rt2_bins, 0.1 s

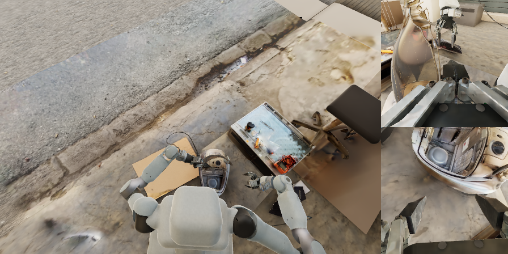R 246 -380 286, 17 51 -84, 91 26 34, 77. L 307 -110 406, -23 -93 -28, -97 24 0, 0. Camera 47 15 1568, 44 2 -90, 5 -100 0

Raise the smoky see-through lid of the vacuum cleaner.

0 128 128 128 128 128 128 64 136 128 131 128 128 128 255
